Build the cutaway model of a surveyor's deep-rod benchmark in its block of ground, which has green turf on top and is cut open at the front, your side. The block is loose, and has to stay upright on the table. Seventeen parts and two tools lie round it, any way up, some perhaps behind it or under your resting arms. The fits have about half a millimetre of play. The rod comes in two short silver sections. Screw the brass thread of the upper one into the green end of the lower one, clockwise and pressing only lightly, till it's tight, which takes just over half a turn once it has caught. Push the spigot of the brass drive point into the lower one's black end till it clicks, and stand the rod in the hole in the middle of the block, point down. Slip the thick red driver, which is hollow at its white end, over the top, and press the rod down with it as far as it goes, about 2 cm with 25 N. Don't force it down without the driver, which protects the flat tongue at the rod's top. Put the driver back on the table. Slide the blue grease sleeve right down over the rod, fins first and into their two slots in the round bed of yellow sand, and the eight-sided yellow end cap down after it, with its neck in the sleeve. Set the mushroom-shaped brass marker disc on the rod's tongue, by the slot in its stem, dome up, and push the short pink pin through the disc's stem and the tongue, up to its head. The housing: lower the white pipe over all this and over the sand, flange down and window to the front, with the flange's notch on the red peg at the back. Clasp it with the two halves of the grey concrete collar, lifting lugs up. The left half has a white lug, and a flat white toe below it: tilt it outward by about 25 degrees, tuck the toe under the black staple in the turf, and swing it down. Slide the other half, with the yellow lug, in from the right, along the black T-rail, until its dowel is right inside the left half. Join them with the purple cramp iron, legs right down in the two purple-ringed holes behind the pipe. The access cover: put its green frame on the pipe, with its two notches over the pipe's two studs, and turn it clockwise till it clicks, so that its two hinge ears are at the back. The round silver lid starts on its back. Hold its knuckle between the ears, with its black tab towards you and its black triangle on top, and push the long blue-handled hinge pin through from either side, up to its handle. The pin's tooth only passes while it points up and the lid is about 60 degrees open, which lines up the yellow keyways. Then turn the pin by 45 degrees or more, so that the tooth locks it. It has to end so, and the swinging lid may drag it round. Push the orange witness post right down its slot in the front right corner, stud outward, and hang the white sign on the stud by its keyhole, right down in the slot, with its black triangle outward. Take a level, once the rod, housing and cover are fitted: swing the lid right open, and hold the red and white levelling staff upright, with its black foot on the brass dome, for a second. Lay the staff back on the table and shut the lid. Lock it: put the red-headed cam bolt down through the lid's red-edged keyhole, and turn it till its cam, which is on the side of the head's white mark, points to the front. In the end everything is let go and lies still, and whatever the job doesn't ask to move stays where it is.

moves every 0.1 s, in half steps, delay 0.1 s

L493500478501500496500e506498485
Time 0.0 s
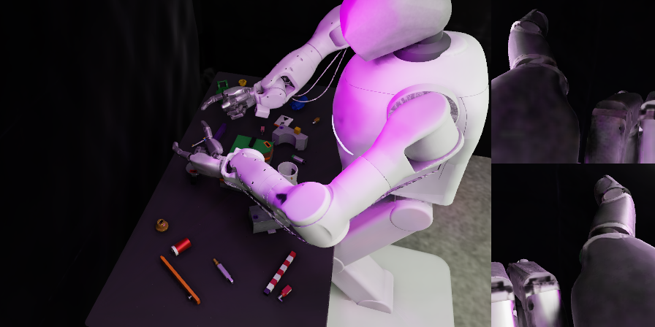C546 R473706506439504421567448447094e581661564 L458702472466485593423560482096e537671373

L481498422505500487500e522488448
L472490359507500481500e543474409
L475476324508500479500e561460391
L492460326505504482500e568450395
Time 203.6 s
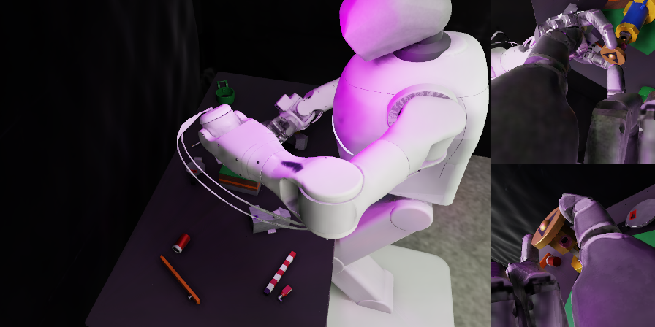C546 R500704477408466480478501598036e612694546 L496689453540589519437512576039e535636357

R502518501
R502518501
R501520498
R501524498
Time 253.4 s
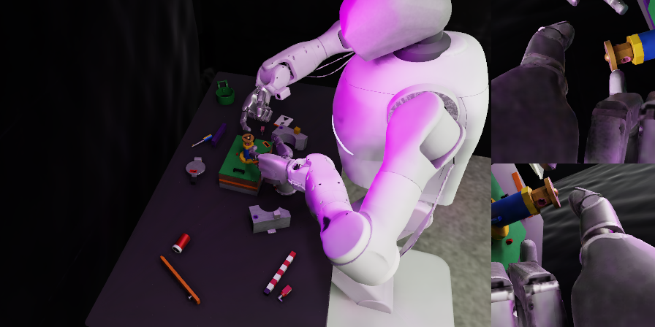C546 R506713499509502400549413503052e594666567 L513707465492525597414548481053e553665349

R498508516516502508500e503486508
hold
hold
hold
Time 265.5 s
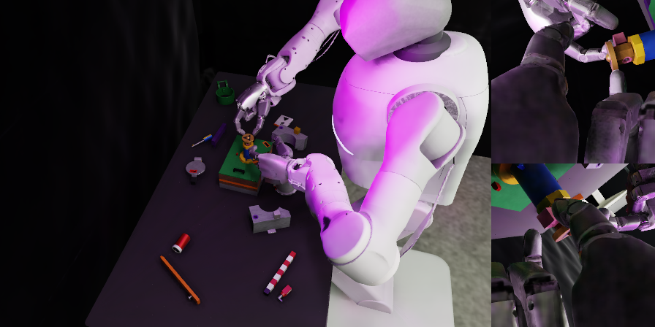C546 R500712485497578438600502497024e579644568 L513706465492525597414548481054e553665349

R502500507
R502500505
hold
hold
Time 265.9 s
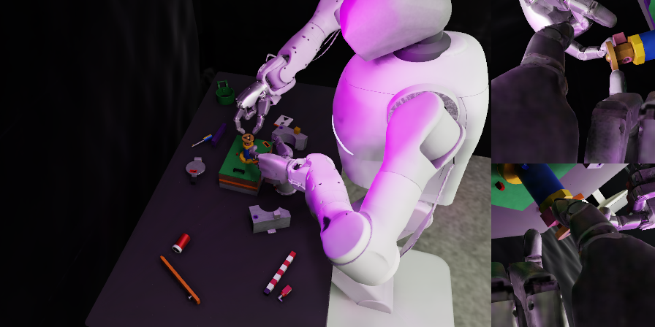C546 R500712486497578438600502497024e580644569 L513706465492525597414548481054e553664349

hold
L497498497498504506500e501496496
L490492494495514518500e504488491
L482488485493526529500e506478485
L480492473489534539500e510470480
L485500462484540541500e513466477
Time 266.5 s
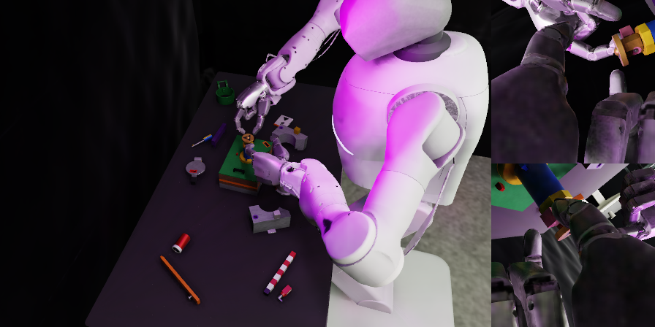C546 R500712486497578438600502497024e580644569 L511705463502528596406532492054e554661346

L491512450477544538500e516466476
L494522438473542531500e517466477
L498526433474536522500e516470480
L499522440479528516500e515476484
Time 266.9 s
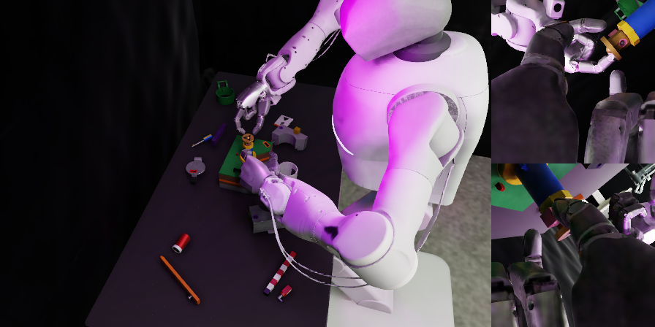C546 R500712486497578438600502497024e580644569 L509708452521547586402508520054e557655342

L500516461486516508500e510486491
L501506485495506502500e503496497
hold
hold
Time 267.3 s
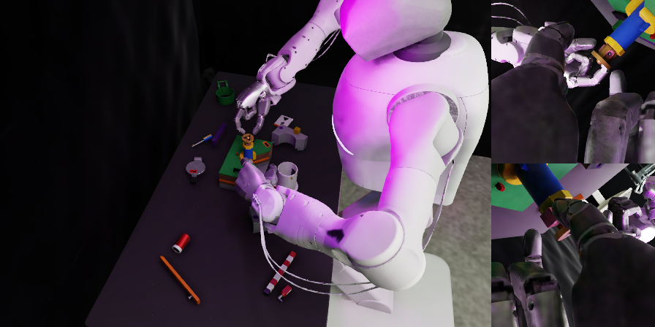C546 R500712486497578438600502497024e580644569 L509710445527555579404505529054e559652340

hold
hold
R500500500500500500540
R500502500501500498540
R500502500501500498538
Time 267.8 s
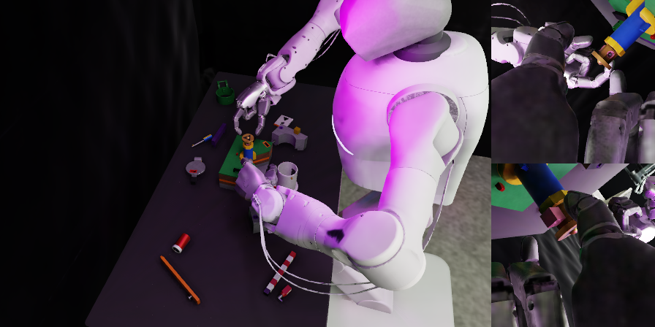C546 R500712487497578438600502497052e580644569 L509710445527555579405505529054e559652340

R500500500500500500521
R499500502500500500510
hold
hold
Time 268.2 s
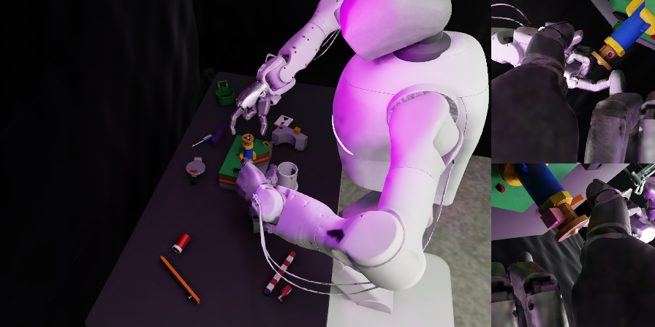C546 R500712487497578438600501497080e580643569 L509710445527555579405505529054e559652340

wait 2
R502488501501498503500e503492503
R513458505501490509500e513470511
R527422508501482515500e528446521
R539398511499480519500e544432525
R553388507498478523500e557430526
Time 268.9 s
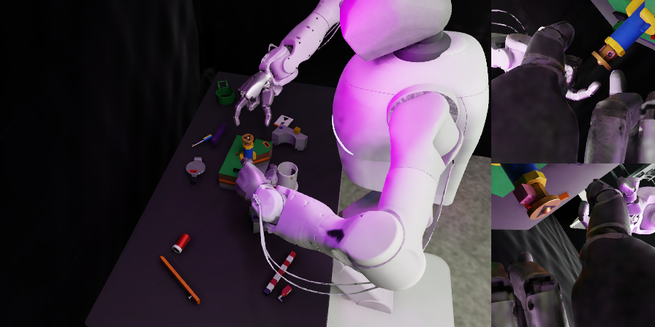C546 R505701488497578438599509507080e584636571 L509710445527555579405505529054e559652340

R564388501496476522500e566440523
R564400495495478519500e564454518
R554424493494484515500e553470512
R534454494496490509500e534484507
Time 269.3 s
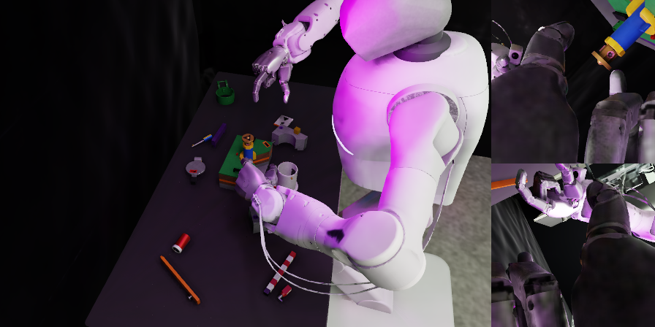C546 R518679487496575435595524522080e596624576 L509710445527555579405505529054e559652340

R513482499499496504500e514494503
hold
hold
hold
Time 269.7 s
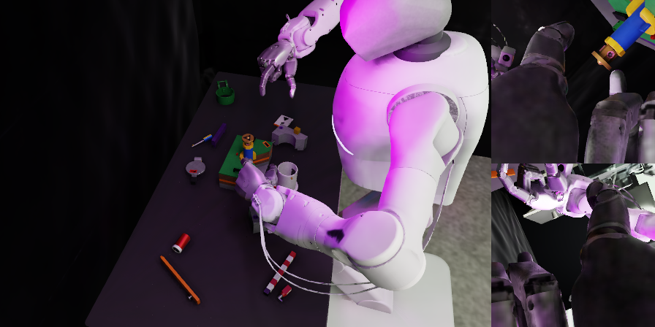C546 R521675486496575433593527525080e599623576 L509710445527555579405505529054e559652340

hold
R500516496503498499500e488502498
R499556487511492494500e460508491
R502604473520486486500e428522481
R511638455524480481500e405540468
R522652436524474481500e397562456
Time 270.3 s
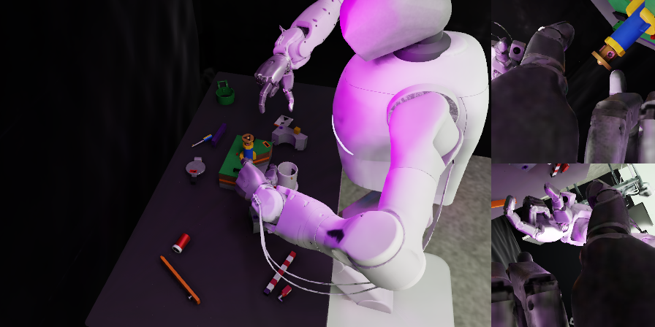C546 R521691483506581442592517534080e589627573 L509710445527555579405505529054e559652340

R534650421519472484500e405580447
R543632416514476486500e421584442
R542600424508482490500e446574450
R528558449502488494500e470548467
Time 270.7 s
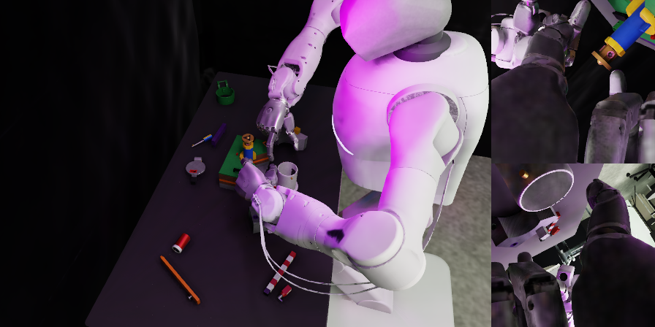C546 R528720467525586456586502552080e571641563 L509710445527555579405505529054e559652340

R512522479e488520487
R502502494
hold
hold
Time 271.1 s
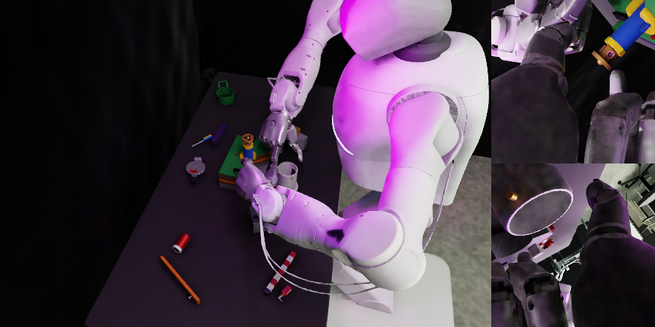C546 R531725462528586457584500555080e568646560 L509710445527555579405505529054e559652340

hold
R500512500
R500524500502500501500
R500524500
R500520500
R500520500
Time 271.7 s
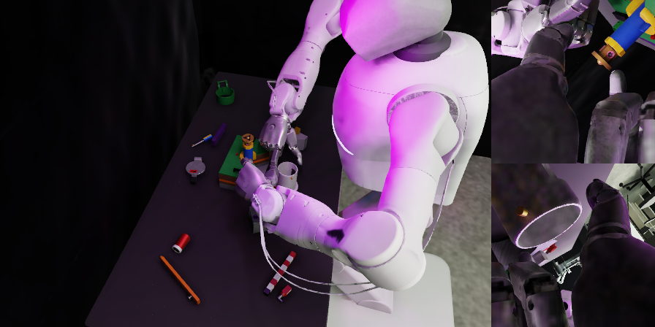C546 R531729462528586458584500555080e567648558 L509710445527555579405505529054e559652340

R500520500
R500520500
R501512498500500500488
R501502498500500500488
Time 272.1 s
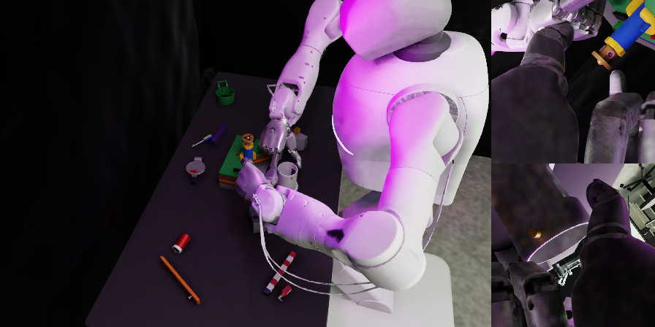C546 R531733463528586458584500555078e567650557 L509710445527555579405505529054e559652340

R498500499500500500492
hold
R500500500500500500460
R500500500500500500460
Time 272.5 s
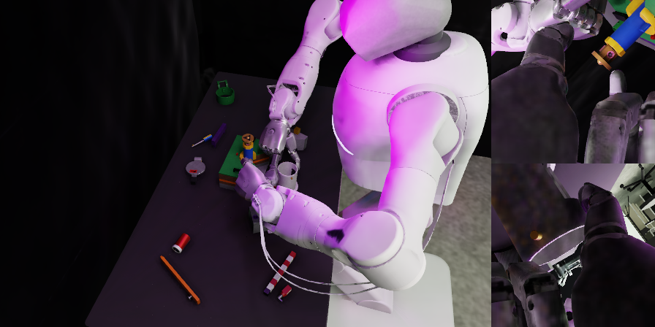C546 R531733462528587458584500555066e567650557 L509710445527555579405505529054e559652340

R500500500500500500460
R500500500500500500460
R500500500500500500460
R500488500
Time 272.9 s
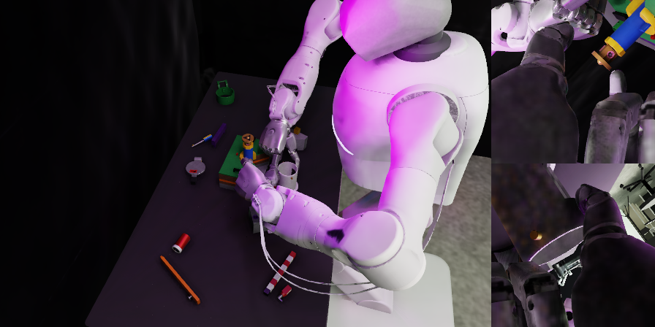C546 R531733462528586458584500555064e567650557 L509710445527555579405505529054e559652340

R500476500
R497472501
R499472502
R500472500
